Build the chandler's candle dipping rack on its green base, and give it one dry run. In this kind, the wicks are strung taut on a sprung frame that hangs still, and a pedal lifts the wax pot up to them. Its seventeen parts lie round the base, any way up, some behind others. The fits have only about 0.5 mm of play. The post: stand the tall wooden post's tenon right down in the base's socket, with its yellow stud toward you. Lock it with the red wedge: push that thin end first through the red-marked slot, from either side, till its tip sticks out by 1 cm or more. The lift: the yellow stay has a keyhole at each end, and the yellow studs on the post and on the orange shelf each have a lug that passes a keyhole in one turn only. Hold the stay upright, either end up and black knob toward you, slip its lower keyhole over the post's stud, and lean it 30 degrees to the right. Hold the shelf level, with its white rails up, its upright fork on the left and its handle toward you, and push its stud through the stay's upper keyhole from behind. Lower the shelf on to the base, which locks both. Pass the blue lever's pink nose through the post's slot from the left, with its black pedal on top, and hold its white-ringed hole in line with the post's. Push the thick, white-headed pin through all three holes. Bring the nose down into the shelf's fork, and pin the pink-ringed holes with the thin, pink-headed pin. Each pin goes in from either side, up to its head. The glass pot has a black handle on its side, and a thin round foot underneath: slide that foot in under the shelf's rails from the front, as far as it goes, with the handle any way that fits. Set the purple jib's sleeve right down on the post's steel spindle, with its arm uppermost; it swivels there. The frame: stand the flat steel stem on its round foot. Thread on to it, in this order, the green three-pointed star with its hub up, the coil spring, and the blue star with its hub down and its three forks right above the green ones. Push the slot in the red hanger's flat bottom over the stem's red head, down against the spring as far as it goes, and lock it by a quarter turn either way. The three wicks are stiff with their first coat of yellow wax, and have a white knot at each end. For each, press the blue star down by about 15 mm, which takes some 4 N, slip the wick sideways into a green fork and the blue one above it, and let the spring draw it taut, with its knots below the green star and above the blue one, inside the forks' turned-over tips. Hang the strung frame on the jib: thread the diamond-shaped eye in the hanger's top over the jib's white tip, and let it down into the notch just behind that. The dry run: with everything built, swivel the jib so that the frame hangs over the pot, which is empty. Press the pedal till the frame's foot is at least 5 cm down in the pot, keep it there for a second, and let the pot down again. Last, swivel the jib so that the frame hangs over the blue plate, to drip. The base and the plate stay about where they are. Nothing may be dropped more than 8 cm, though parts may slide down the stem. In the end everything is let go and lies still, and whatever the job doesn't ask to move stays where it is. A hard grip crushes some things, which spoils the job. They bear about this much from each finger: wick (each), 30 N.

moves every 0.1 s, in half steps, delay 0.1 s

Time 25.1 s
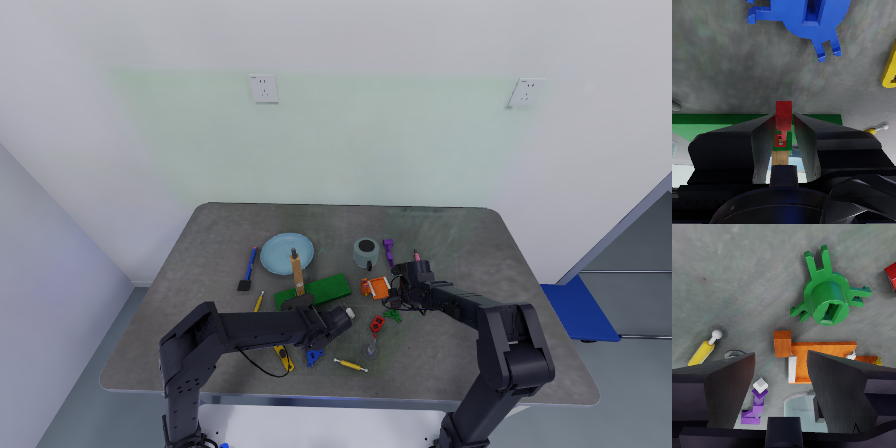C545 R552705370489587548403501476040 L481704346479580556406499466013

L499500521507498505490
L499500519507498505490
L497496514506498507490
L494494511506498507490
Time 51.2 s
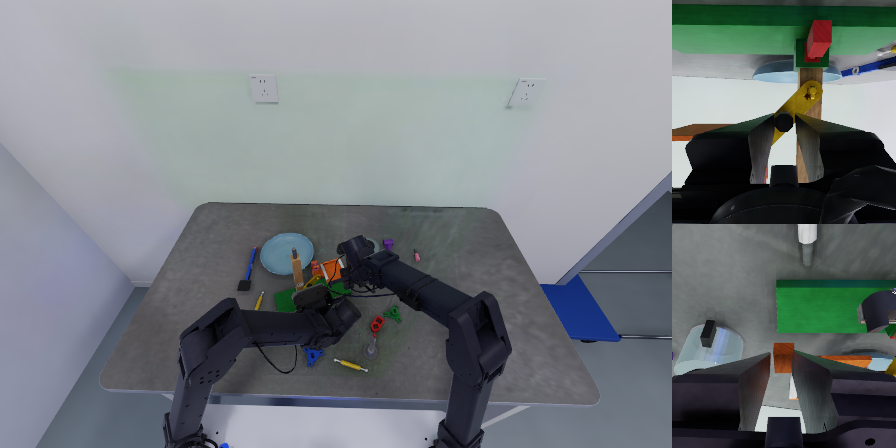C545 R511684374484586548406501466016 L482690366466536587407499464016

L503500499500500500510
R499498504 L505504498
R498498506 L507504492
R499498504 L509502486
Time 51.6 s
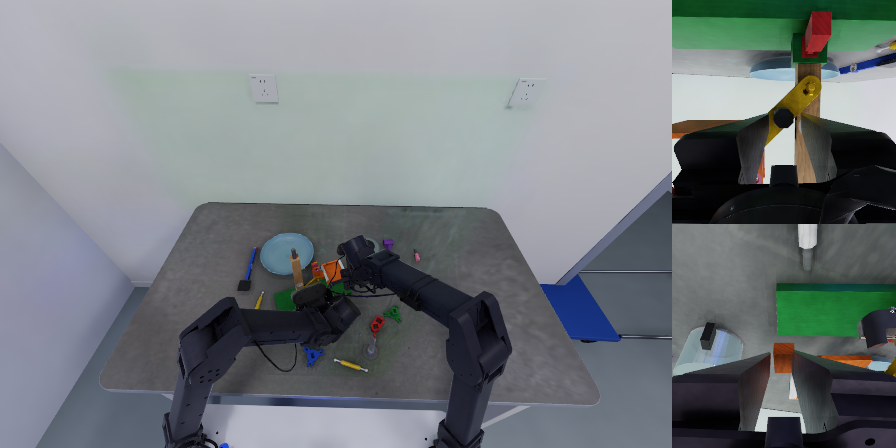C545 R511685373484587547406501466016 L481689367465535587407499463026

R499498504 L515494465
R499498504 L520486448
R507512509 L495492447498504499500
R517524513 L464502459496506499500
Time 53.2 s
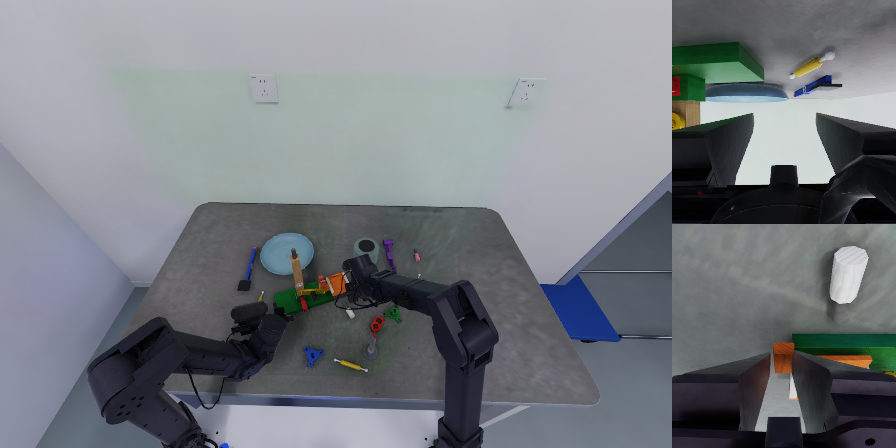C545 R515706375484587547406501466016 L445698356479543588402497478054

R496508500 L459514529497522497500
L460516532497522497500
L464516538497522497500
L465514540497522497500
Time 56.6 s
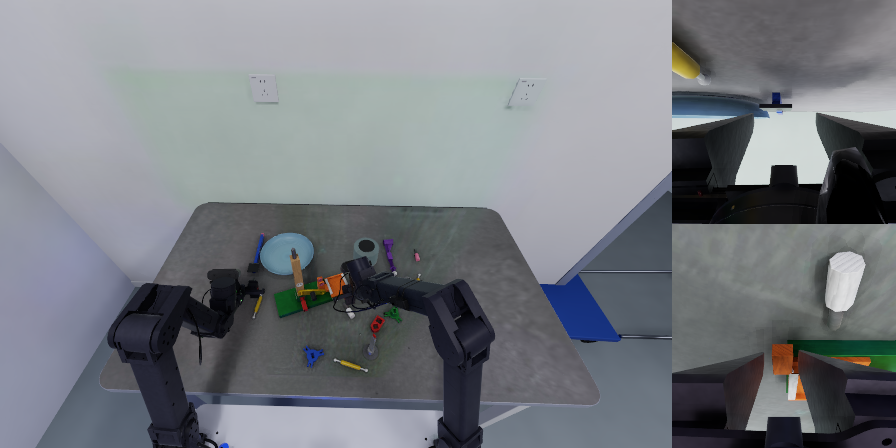C545 R514708375484587547406501466026 L424705386500548588400499501054

R503490497 L506512562
R507466481 L505518555
R512446468 L503526548
R504460456504488501500 L501528532
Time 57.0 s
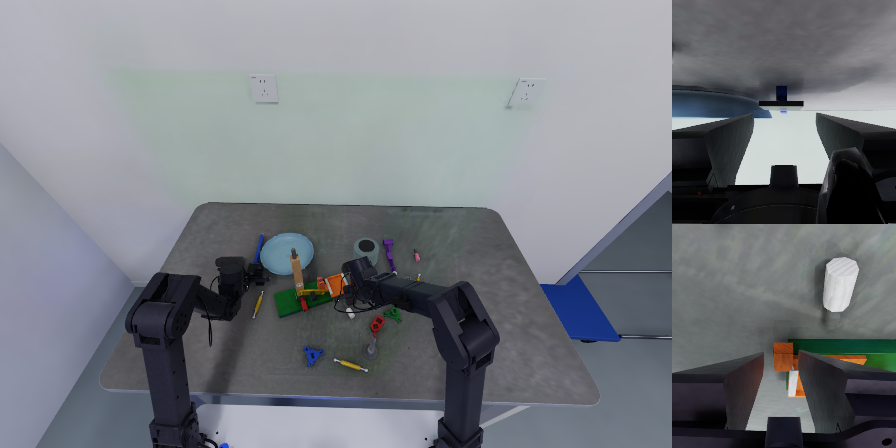C545 R515704373484587547406501465026 L426706398501548588400499501054

R498492448506480502500 L499522521
R494512448506474502500 L496514509
R489506462507476505500 L497512501
R488498474509480505500 L496510499
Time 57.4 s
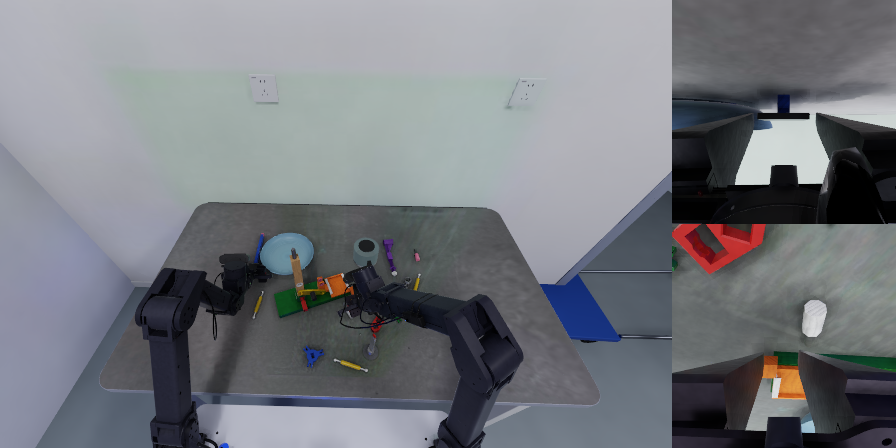C545 R515703362478586546410501456026 L426708402501548588400499501054

R490496486507488505500 L496510499
R492496488507490505515 L496508499497498501460
R493496489507490503515 L496508499497498501460
R492496486506490502509 L498506499498498499460
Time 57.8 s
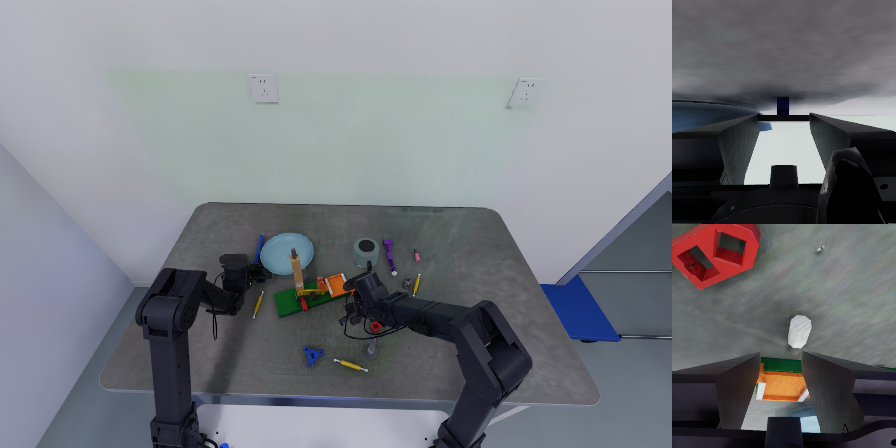C545 R515704359473584546413500450032 L426709402500549587400498501042

R493496489506490502500 L498506499498498499461
R493496489505490504500 L496506499498498499461
R493498489505490504500 L496504499499500502461
R493496491503492503500 L499504497
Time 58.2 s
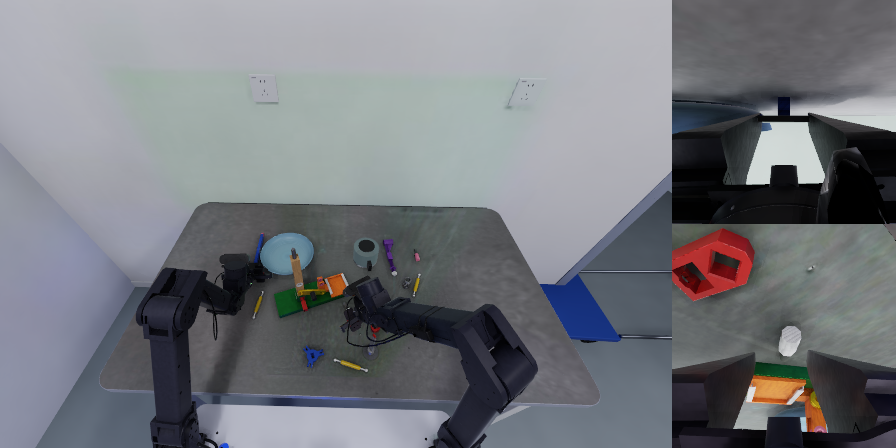C545 R514705355470583546417500445040 L426709402500548587400499501039

R494494498504494501500 L499504497
R496494500 L499504497
R496494500 L499504497
R497494503 L499504497
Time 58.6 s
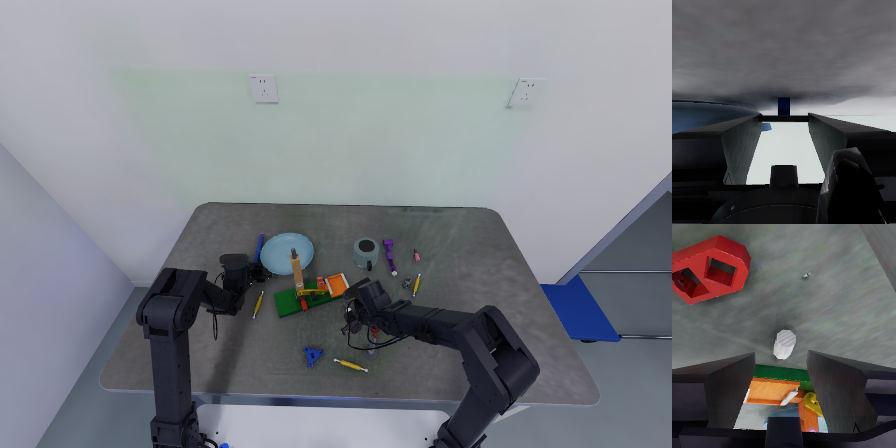C545 R514705354468583546418500443040 L426709402500548588400499501039

R497492503 L499504497
R497492503 L499504497
R497494503
hold
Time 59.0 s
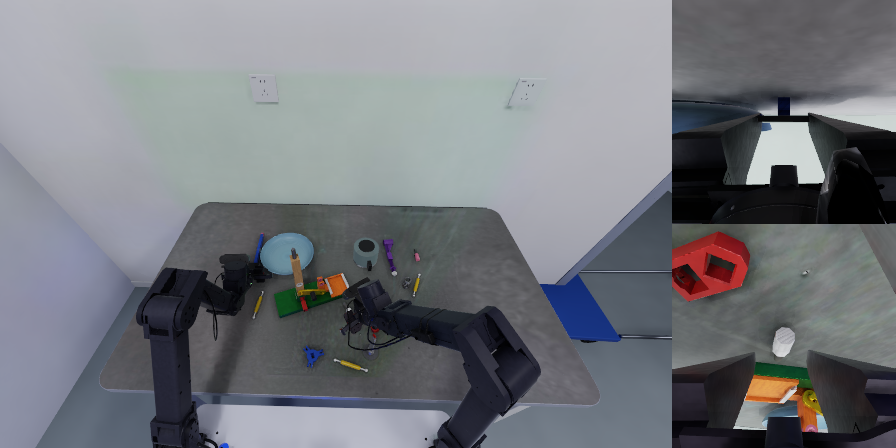C545 R514705354468583546418501442040 L426709402500548588400499501039

hold
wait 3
R492520510499502502500 L498474493
R486540520499504502500 L496444488
R489534517 L498446493
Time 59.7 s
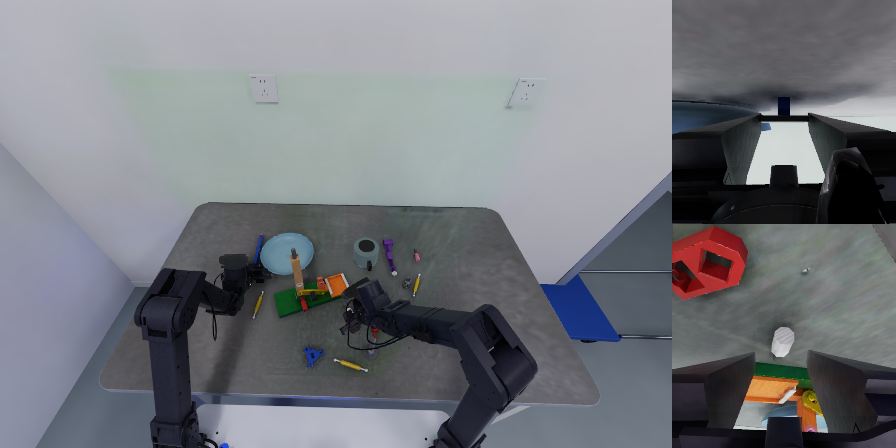C545 R513705355467582546419501442040 L426709401500549587400498500039

R491518514 L504438491507512498490
R492512514 L503436480506522500490
R496512509 L508432469506534502490
R499506504 L512436464506542502490
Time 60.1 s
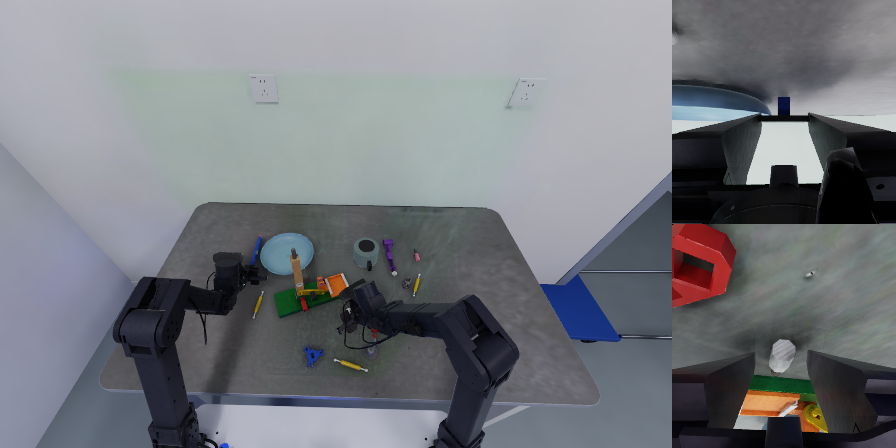C545 R511711357467582546418500442040 L424701394505554584400497507039

R500500504500502500460 L514446458503546503490
R501502503500504500460 L514446458503548503490
R502502501500502500473 L516444457503548503490
R502502501500502500484 L517444455503548503490
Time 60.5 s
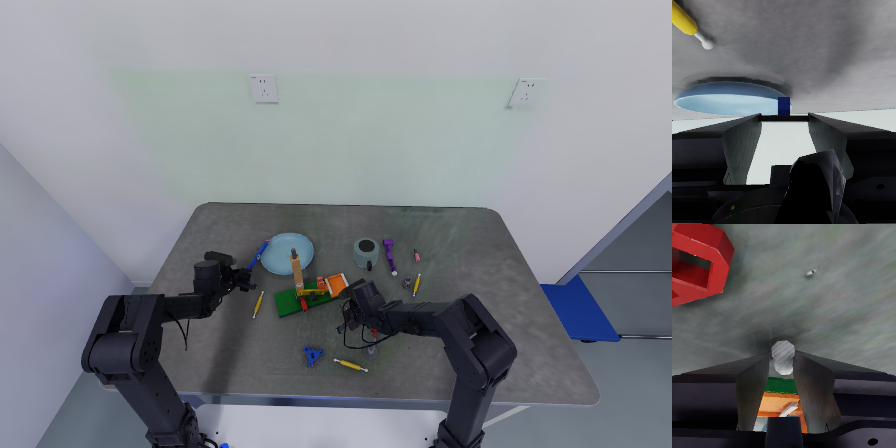C545 R511711358467582547418500442017 L424696386522557579404497528039

R502502501500502500484 L516446453501548503490
R502502501500502500484 L516446453503548503490
L514444452503548503490
L514444452504550501490
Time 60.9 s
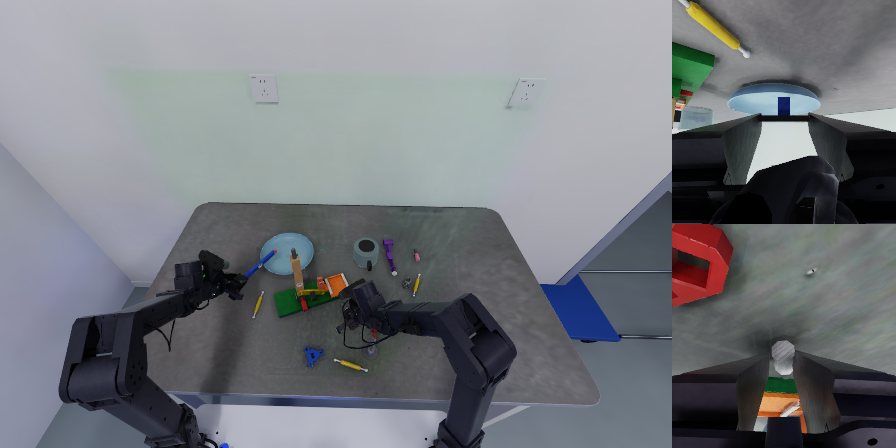C545 R511711358468582547418500443017 L425690374542562566417498555039

L513446449504550501490
L514446447504548501490
R501480498 L515446448504548501490
R501460498 L514448452504546501490
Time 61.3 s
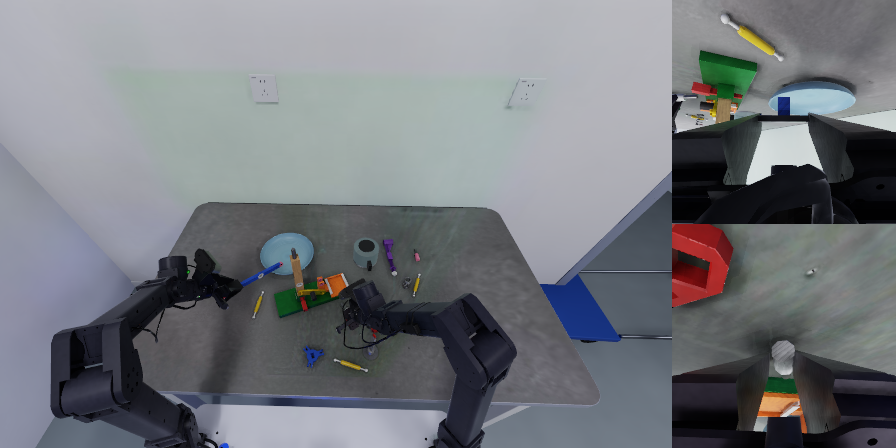C545 R511711358468582547418500443017 L425684364557565550434499576039

R500462500 L513458466504534500490
R497464501 L511464472505528498490
R501470498 L509464476506526496490
R500468500 L508462479508524497490
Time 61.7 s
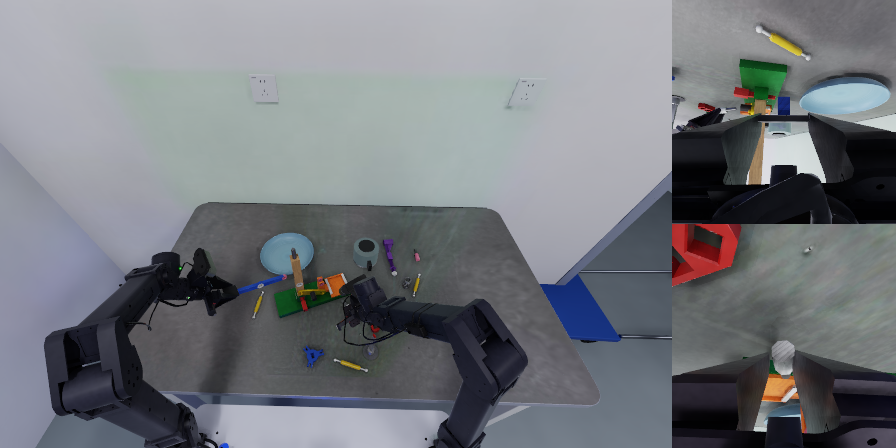C545 R511706358468582547417500444017 L425680357563568537449501586039

R500472500 L511466483508520497490
R500480500 L510470491508514497490
R498488499 L513474501508510495490
R497492501 L517476506508508495490
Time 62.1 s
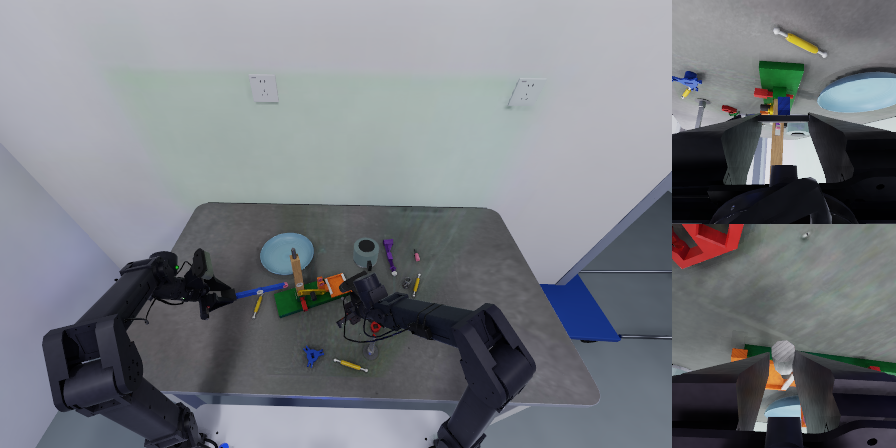C545 R511701358468582547417500444017 L425678352567569528460502592039

R497494501 L522476509508508495490
R499494502 L525476507508508495490
R499494502 L521478508508506495490
R499494502 L514478509508504495490
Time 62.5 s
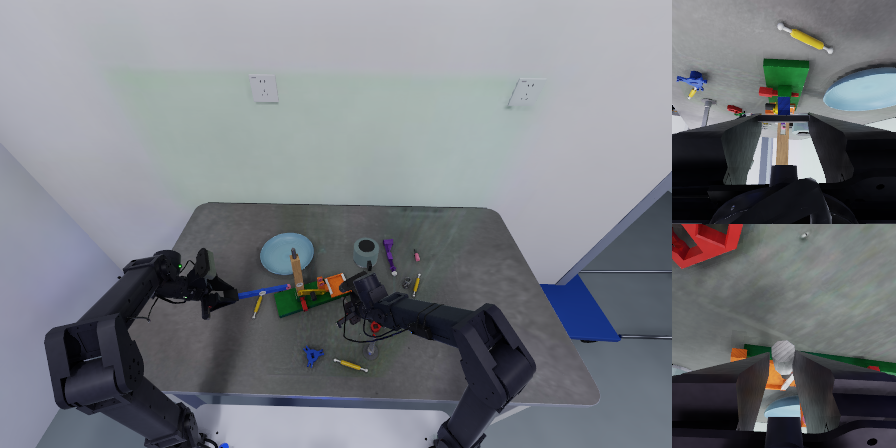C545 R511701358468582547417500444017 L427677352568569525463502593039

R499494502 L509478510508502495490
R499496502 L507478509508502495490
L507478509508502495490
L507478509508502495490
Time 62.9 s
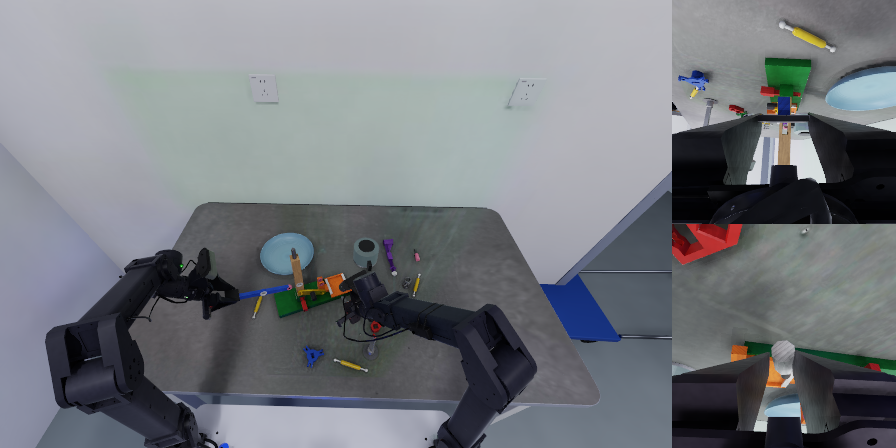C545 R511701358468582547417500444017 L428677352568569525464502593039

L507478511510502495490
L505482508508500497490
L505488504
L503492503
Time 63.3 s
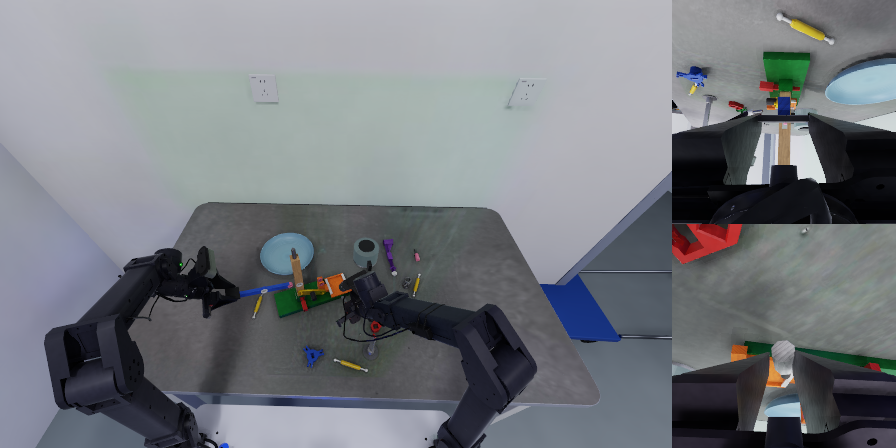C545 R511701358468582547417500444017 L428676353569568526464501593039

L501496503
hold
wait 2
L501500503501502498490
L500500504
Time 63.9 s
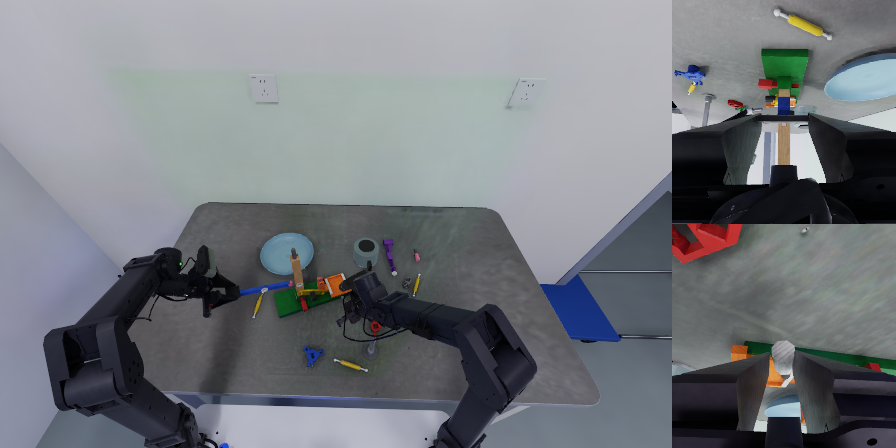C545 R511700358468582547417500444017 L429675353569567527465499594039

hold
hold
hold
hold
hold
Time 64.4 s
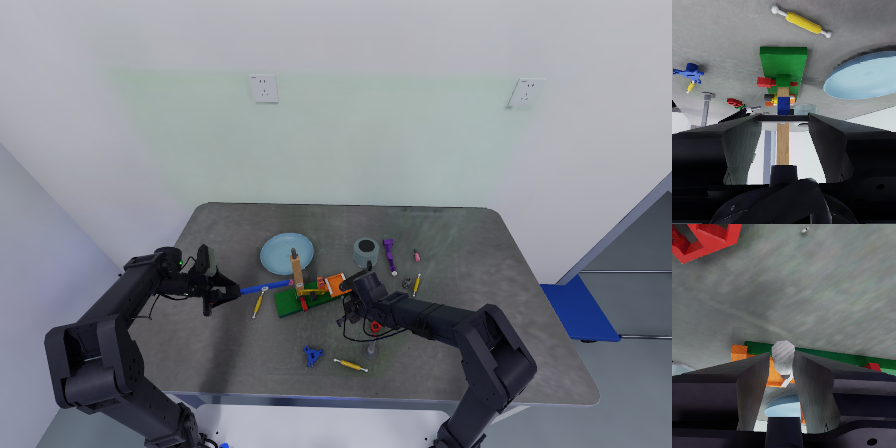C545 R511700358468582547417500444017 L429675354570566527465499594039

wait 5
L503500499
L504502500
L506502500
L510502502
L509502504
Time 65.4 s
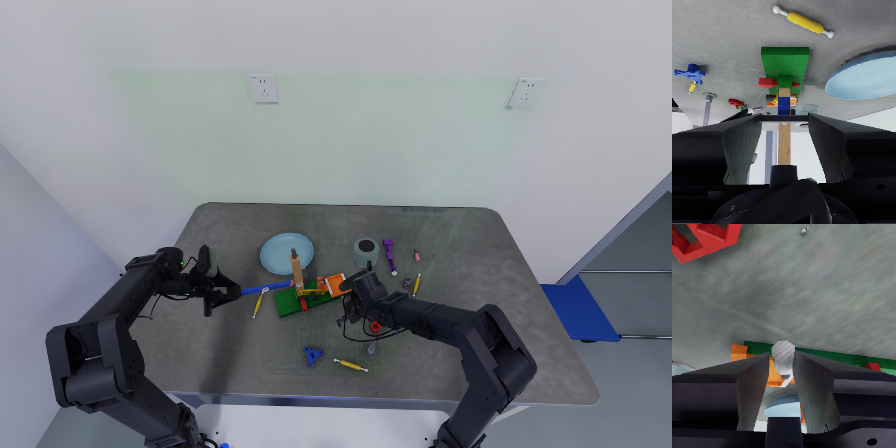C545 R511700358468582547417500444017 L430675354570566526466499594039

L509502504
L506502502
hold
hold
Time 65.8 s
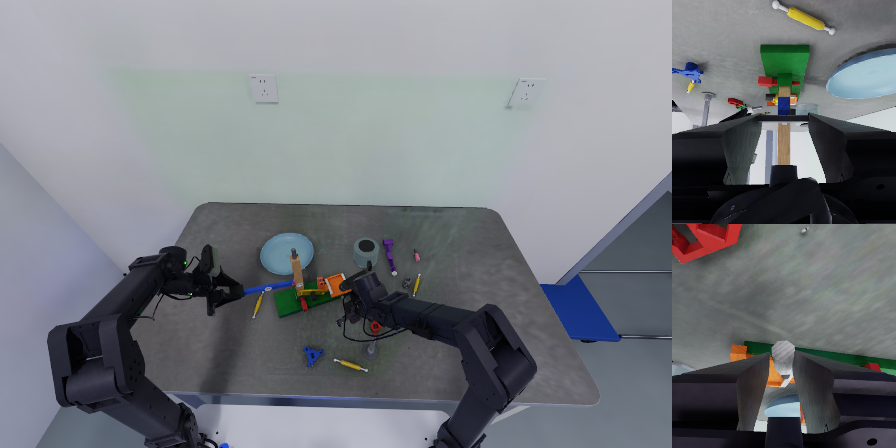C545 R511700358468582547417500444017 L431675354570566526466499594039

hold
hold
R474490496502504501490 L507502503
R449480493504510501490 L517504506
R435474490506514502490 L521504508
